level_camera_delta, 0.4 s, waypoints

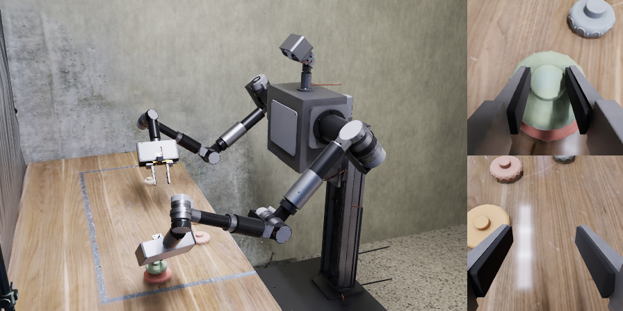R -272 705 1645, 20 70 -68, -96 -1 -29, 44. L -234 786 1231, -35 71 61, 86 -1 50, 24. Base. Head 0 46. Camera 849, 0 34 94, 100 0 0

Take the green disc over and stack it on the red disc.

R500500500500500500498 L499504500500500500476 E500500
